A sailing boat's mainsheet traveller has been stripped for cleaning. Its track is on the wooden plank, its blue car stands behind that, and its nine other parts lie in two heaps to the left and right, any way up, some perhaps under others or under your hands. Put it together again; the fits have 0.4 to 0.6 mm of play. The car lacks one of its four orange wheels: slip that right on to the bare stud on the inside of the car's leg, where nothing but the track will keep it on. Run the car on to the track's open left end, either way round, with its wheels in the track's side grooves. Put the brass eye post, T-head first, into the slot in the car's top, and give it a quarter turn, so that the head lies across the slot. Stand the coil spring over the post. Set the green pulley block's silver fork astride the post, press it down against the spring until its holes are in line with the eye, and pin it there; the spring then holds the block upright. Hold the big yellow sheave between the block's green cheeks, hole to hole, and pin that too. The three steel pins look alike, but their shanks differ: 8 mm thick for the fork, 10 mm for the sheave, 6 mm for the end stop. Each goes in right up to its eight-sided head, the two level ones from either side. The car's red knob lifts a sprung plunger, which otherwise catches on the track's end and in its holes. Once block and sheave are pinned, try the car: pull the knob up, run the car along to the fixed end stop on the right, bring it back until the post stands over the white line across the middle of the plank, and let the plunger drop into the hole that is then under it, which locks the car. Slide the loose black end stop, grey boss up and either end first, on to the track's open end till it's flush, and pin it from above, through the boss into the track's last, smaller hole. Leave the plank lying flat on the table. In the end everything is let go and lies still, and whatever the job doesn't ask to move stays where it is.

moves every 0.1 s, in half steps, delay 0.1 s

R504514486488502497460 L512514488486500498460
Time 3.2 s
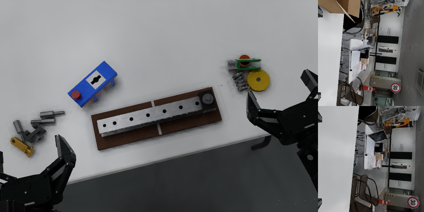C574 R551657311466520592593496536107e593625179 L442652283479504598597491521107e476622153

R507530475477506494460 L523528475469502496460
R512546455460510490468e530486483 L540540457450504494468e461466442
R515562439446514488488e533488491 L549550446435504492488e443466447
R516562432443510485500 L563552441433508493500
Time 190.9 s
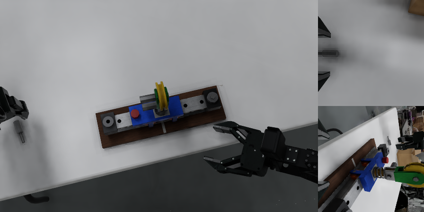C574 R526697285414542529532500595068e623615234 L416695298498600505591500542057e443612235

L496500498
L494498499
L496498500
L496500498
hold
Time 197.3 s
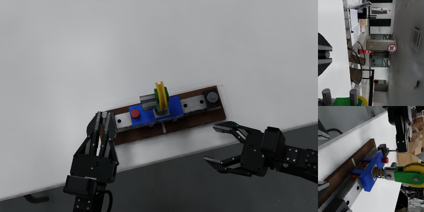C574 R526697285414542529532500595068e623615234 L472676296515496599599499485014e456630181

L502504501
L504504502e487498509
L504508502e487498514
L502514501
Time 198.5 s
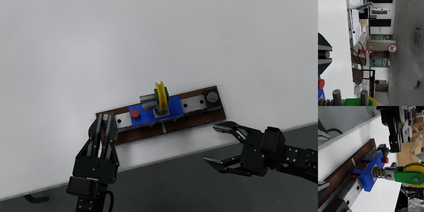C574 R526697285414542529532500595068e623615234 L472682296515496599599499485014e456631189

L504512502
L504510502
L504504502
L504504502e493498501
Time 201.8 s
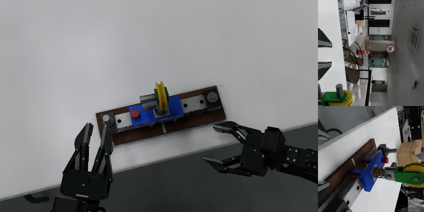C574 R526697285414542529532500595068e623615234 L470666288515495599599499485026e441624172

hold
hold
hold
hold
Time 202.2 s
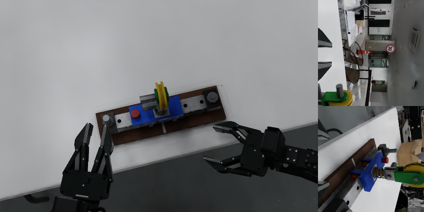C574 R526697285414542529532500595068e623615234 L470666287515495599599499485026e441624172

hold
hold
hold
hold
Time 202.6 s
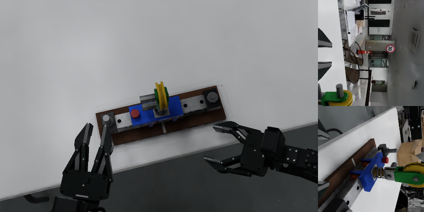C574 R526697285414542529532500595068e623615234 L470666287515495599599499485026e441624172

done
